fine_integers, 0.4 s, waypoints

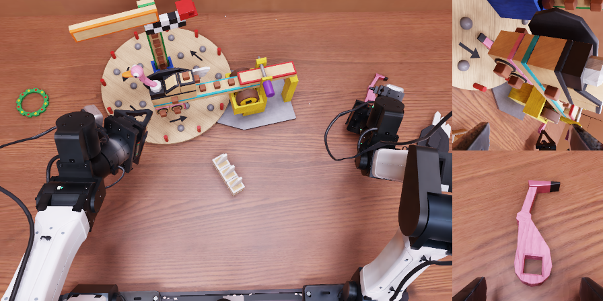R 444 -358 35, 76 -29 -59, -35 -94 0, 57. L 349 168 185, 71 -45 -54, 47 -27 84, 49. Camera 48 24 895, 32 -2 -95, -3 -100 1
44449,-35766,3546,26163,-4750,13355,5726,34926,16755,18485,19135,10837,5732,4942

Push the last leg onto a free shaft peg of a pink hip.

44687,-35766,3618,26188,-4714,13415,5782,35014,16845,18935,19042,10755,5597,4932
